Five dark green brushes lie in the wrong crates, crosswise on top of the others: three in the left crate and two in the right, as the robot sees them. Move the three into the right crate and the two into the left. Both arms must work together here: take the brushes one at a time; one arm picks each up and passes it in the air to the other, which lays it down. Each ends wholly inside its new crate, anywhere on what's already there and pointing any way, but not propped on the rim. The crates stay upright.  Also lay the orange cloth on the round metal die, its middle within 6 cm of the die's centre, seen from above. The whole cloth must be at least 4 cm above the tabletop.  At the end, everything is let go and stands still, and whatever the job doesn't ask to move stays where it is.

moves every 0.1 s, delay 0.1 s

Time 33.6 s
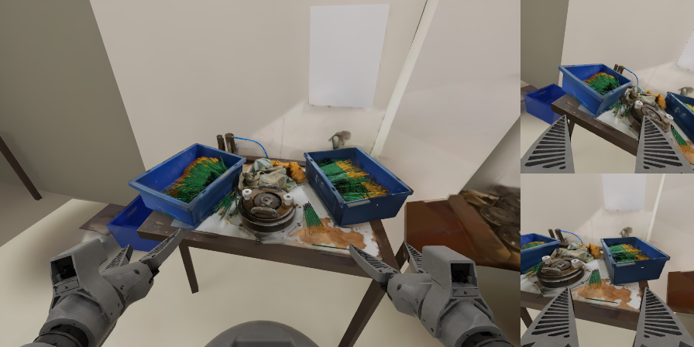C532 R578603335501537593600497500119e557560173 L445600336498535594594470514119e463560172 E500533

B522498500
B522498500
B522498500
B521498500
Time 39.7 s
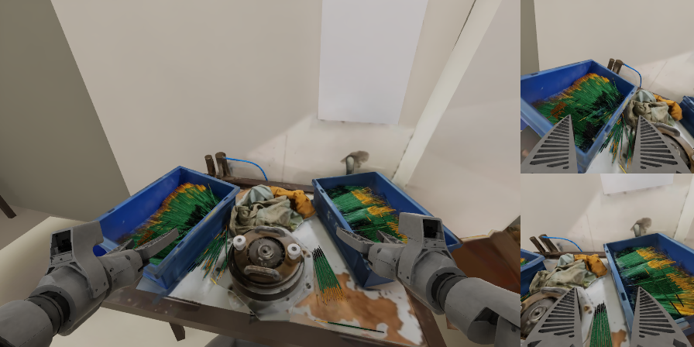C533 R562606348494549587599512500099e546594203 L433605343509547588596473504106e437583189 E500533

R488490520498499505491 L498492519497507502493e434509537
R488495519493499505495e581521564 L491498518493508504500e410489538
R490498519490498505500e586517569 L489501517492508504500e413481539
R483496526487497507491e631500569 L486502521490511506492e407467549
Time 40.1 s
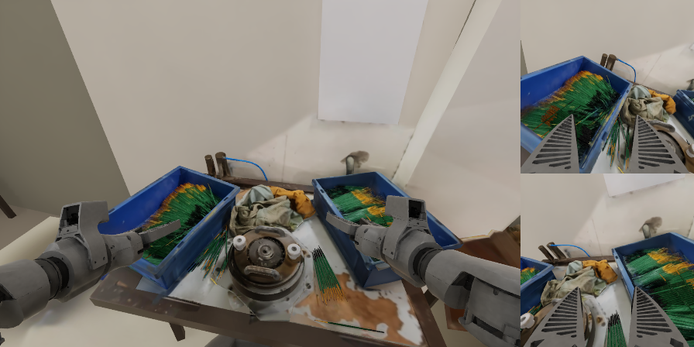C533 R556603356488548587598520502089e553602220 L434604349517552584596474496098e417589207 E500533

R479494531485496510491e675469570 L483503525489512507492e408451553
R487499526483498510500e672453564 L484500522492508506500
R487510523476499510492e664432574 L489502520492508506492
R488518524473499509491e638423583 L491506521490511506491
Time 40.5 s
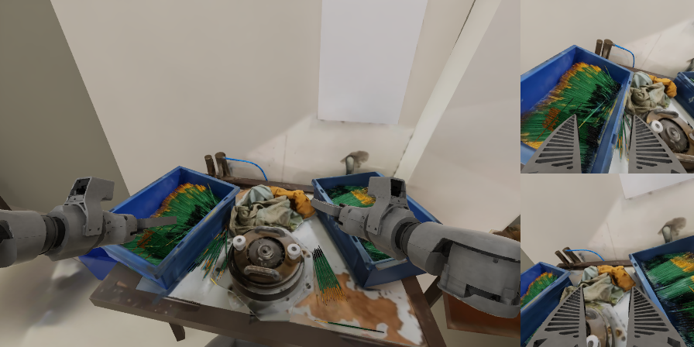C533 R544596364476546585595529511077e580600231 L431606356525564572597479486088e388574224 E500533

R502520520476502505500e600429569 L490502517494508505500e467448529
R503514524480502503492e566437566 L491503517493508505492e472441529
R492501527487500502492e532456559 L493513518489511506492
R492491521495499502500 L491505516494507505500
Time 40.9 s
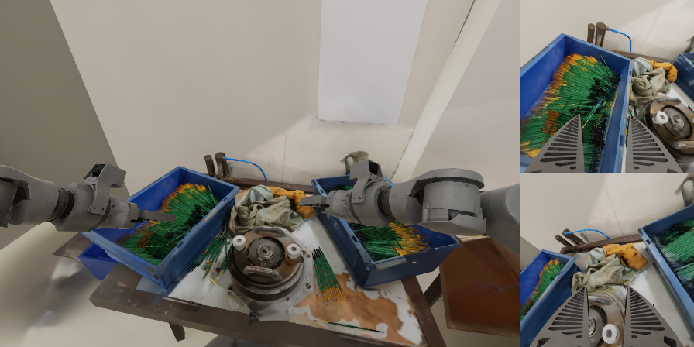C533 R536604369467565568591541505064e612581253 L429610363530575559595482475074e376554239 E500533

R488486520497498503493 L489501518495507507492e493447532
R473494514493496505493e500484537 L495513517490511507492e498425545
R469492516492495505489e497482543 L488514524490512510486
R474486520494496505494 L484506530493512511491
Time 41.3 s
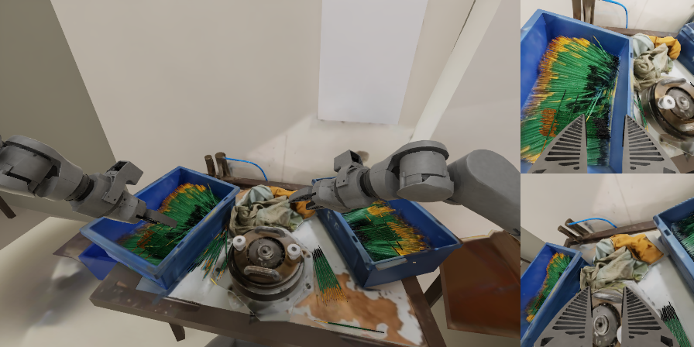C533 R527604373460571558589546505052e613575268 L428619366531585543592485463061e374535256 E500533

R473487516495496505491 L486504535494513512487e509506565
R470491510494495504495e489489533 L493511535491516512492e514502576
R473494507494495503492e492485530 L501517534490517513487e520490581
R479490510496497503500 L501516535491517514491e524485579
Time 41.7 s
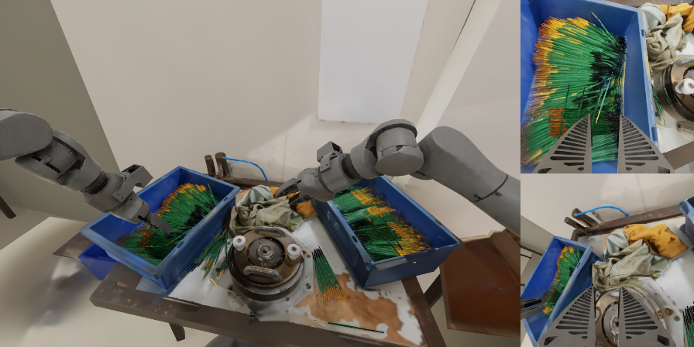C533 R516603378453574548586552506040e610571282 L424629370526592530588490454043e376531272 E500533

R483492507497498503500 L500510533493515514500e525482568
R487497502497498502500e500488512 L500505529495513512491e523483555
R490499500498498501500e505484509 L503499525498509508491e519486538
R496494505500500501500 L507497518500505503500
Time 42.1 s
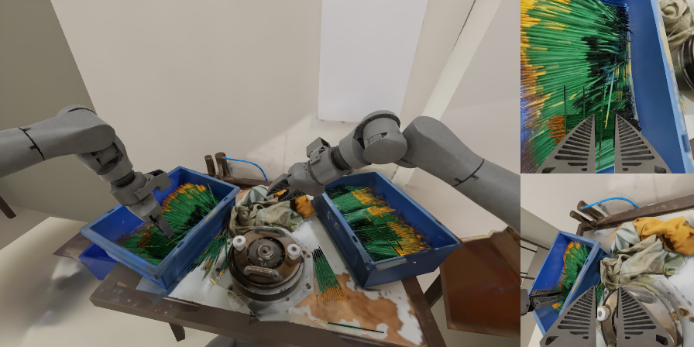C532 R509602379449574542584554506036e607568289 L423638375515597516581497441028e384529292 E500533

R496496504499500501500 L505503510500503502500
R495500501 L505506506499503502500
R495500500e506484505 L504506504499503501500
R496501499498499501500e510481504 L504504504499502501500
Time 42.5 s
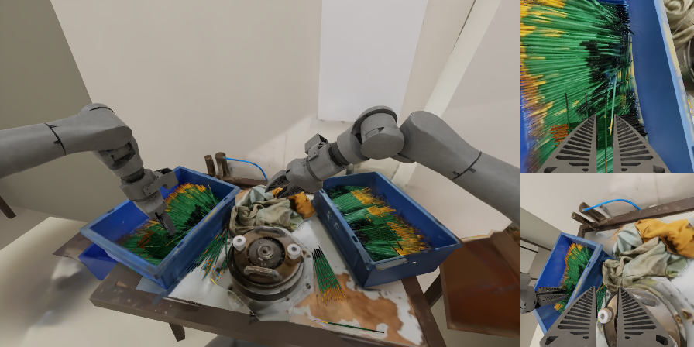C533 R508601380448575541583555506036e608565291 L423639378512598514578499438026e387527298 E500533

R500492505 L504504503e506491508
R499495504 L504505502499502501500e506489508
R496500500 L502499510
R497500500e505486503 L503499508501502500500
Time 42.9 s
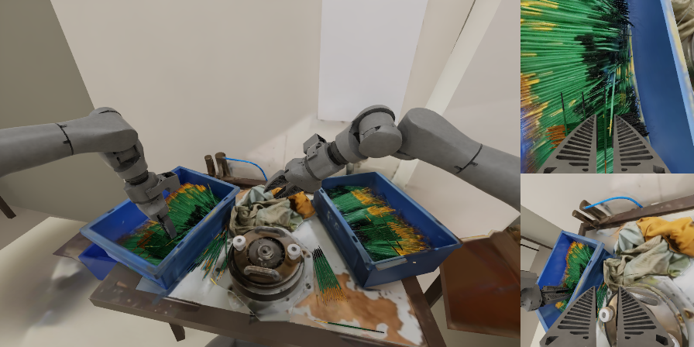C533 R507600380447575541583555507036e610560292 L424642378510599512577500436026e389525301 E500533

Re506486503 L503501502
R501492505 L503499502
R499496502 L503500502
R498499500 L503500502
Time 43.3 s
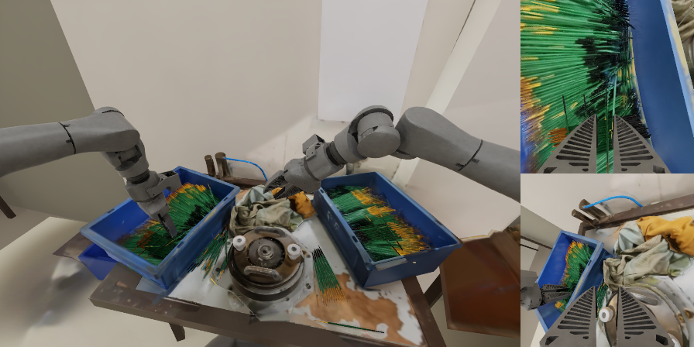C533 R507601380447575541583555506036e611558292 L424642379510599512577500436026e390525302 E500533

L503500502
hold
hold
hold
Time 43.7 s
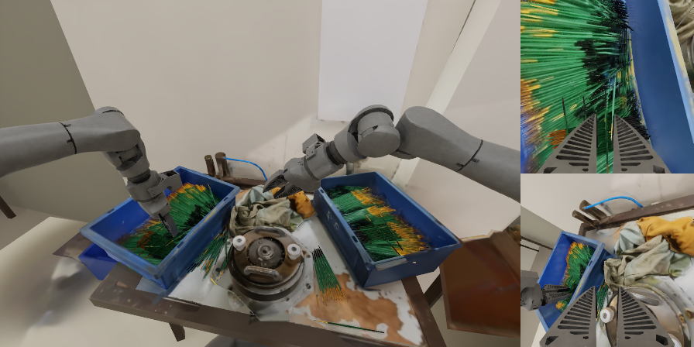C533 R507600380447575541583556506036e611558292 L424642379510599512576500435026e390525302 E500533

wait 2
L501502500
L501504501
L502506501500499500500
L501505501
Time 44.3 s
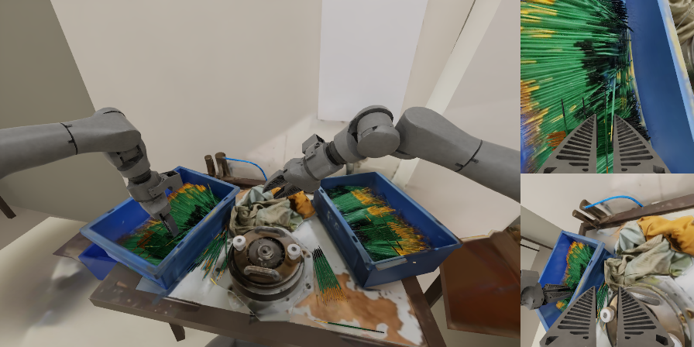C533 R506600380447575541583556506036e611558292 L425643380511599512576500435026e391525302 E500533

L502505499e503495504
L501506500500499501500e504493505
L501500507
L502500505501499500500
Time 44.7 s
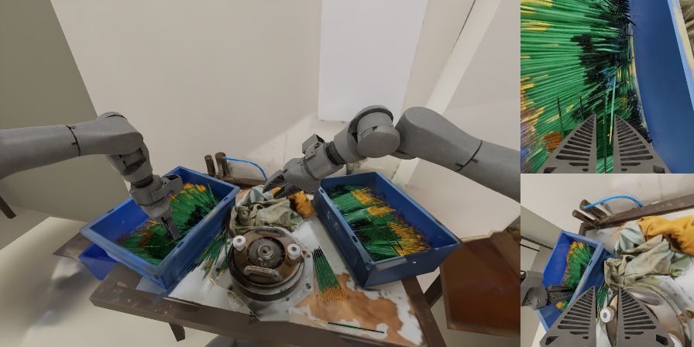C533 R506600380447575541583556506036e611558292 L425645380510599512577500436026e392525304 E500533

L502504501500499500496
L502506500
L502506500499499499500e504495504
L502504500e504492504
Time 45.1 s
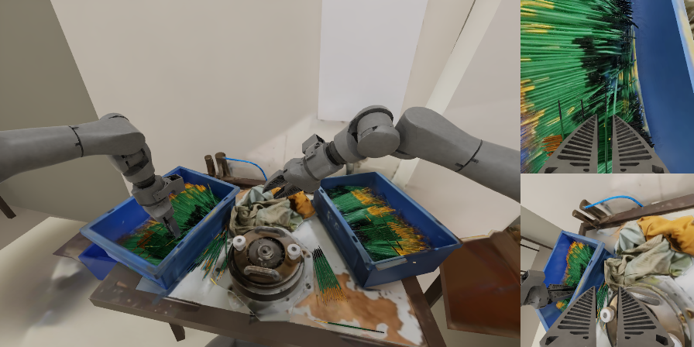C533 R507600380447575541583556506036e611558292 L425648380509599512578500437022e392525304 E500533

L501498507
L502501505
L502505501500499500500
L501505499
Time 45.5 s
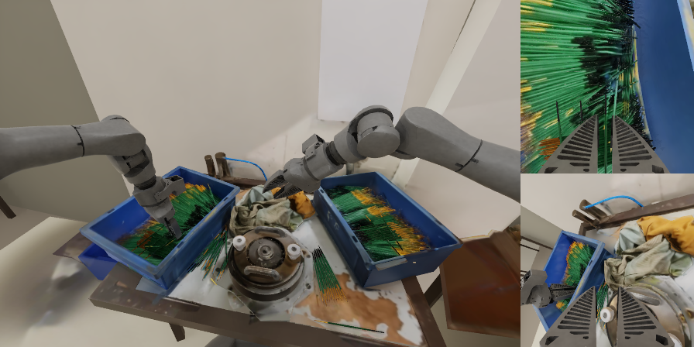C533 R507600380447575541583556506036e611558292 L426648381510599512578500438022e394523306 E500533

L501505499
L501505500e503494504
L502506500e504494504
L501498507
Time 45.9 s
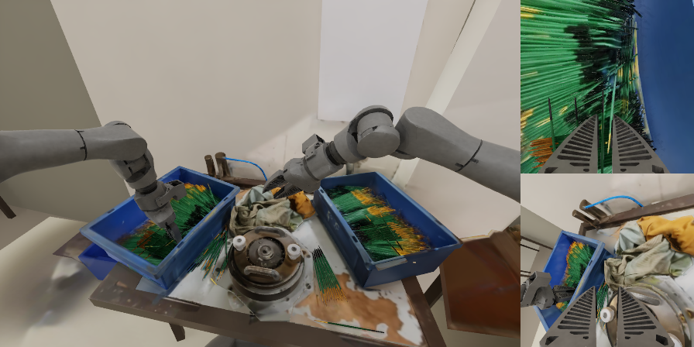C533 R507600380447575541583556506036e611558292 L426651379510599511578499438022e395524307 E500533

L501500504
L500503500
L501504499
L500505499
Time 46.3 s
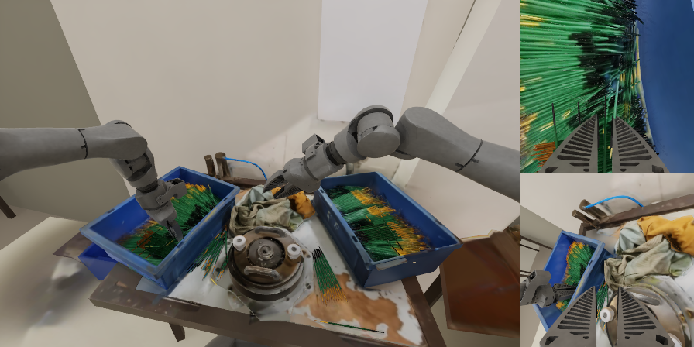C533 R507600380447575541583556506036e611558292 L426651381510599512578500438022e395523307 E500533

L500505499e503495503
L500505499e503494503
L500500500
L500500500
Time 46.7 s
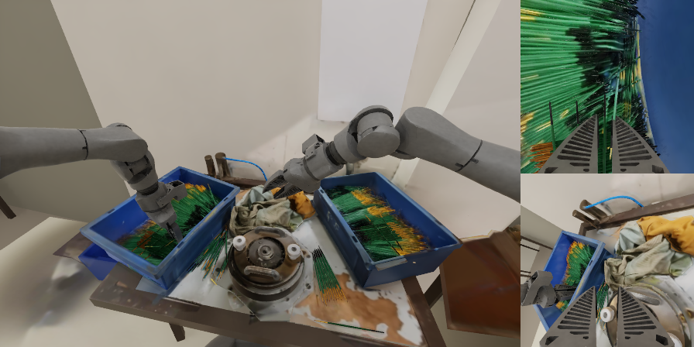C532 R507600380447574541583556506036e611557292 L426653381510599512578500438022e396522308 E500533

hold
hold
L500497500
L500494500
L500495499500500500495
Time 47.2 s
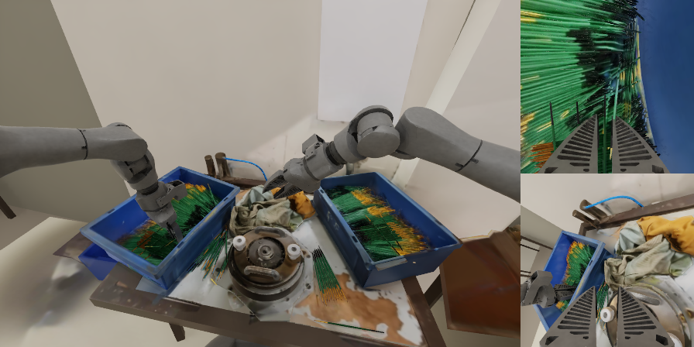C532 R507600380447574541583556506036e611557292 L426652381510599513578500438022e396521308 E500533

L499498498499500500495
L499500498499500500494
L498500498499500501494
L499500498499500501495
